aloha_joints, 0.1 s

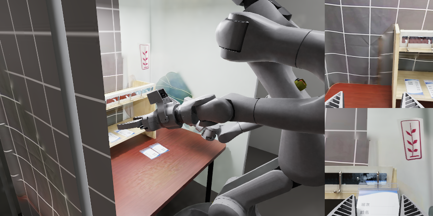R joints -77 -6 -22 -87 -17 44 -36, 472 -138 302, 95 -8 30, -9 -100 0, 62. L joints 132 15 -13 -162 -18 12 13, 338 271 332, 93 2 -36, 1 -100 -2, 78. Camera -203 809 668, 54 -77 -34, -82 -58 0
[2.299, 0.269, -0.224, -2.834, -0.319, 0.213, 0.221, 0.65, -1.337, -0.107, -0.381, -1.526, -0.304, 0.774, -0.634, 0.51]

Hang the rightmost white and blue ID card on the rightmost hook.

[2.299, 0.269, -0.224, -2.834, -0.319, 0.213, 0.221, 0.66, -1.328, -0.104, -0.381, -1.511, -0.305, 0.780, -0.636, 0.50]
